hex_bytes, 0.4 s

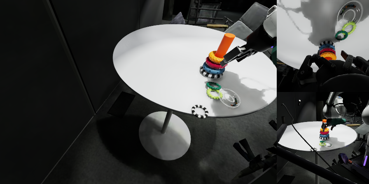R 387 322 477, -16 91 37, -92 -1 -38, 88. Camera 423, 0 73 68, 100 -1 0

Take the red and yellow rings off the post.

7FD7FF803800800800000
